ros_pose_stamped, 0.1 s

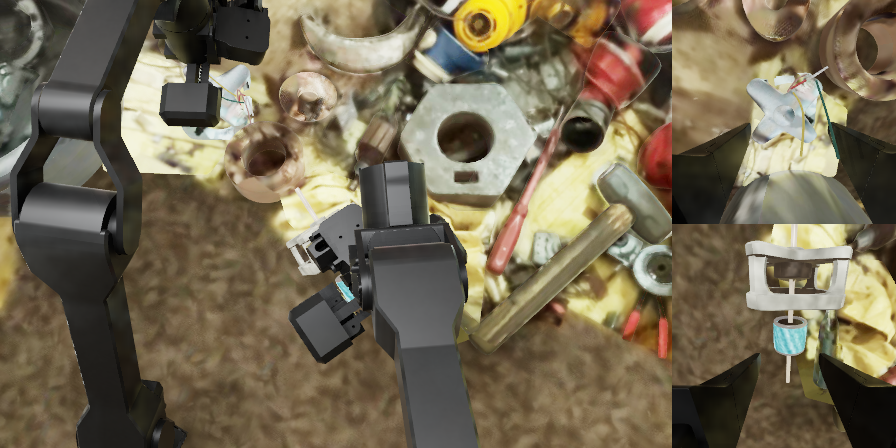R 271 30 91, 8 19 -98, 89 -45 -1, 54. L 410 324 100, 3 1 -100, -89 -45 -3, 71. Camera 148 -3 771, 24 14 -96, 48 -88 -1
right_pose: {position: {x: 0.2710, y: 0.0301, z: 0.0907}, orientation: {x: -0.846, y: -0.523, z: -0.085, w: 0.060}}
right_gripper: {position: 0.0543}
left_pose: {position: {x: 0.4098, y: 0.3238, z: 0.1003}, orientation: {x: -0.850, y: 0.526, z: -0.009, w: 0.012}}
left_gripper: {position: 0.0706}

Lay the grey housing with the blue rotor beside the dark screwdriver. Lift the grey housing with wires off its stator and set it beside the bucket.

right_pose: {position: {x: 0.2670, y: 0.0214, z: 0.1296}, orientation: {x: -0.846, y: -0.524, z: -0.085, w: 0.061}}
right_gripper: {position: 0.0551}
left_pose: {position: {x: 0.4189, y: 0.3123, z: 0.1401}, orientation: {x: -0.850, y: 0.526, z: -0.018, w: 0.021}}
left_gripper: {position: 0.0707}
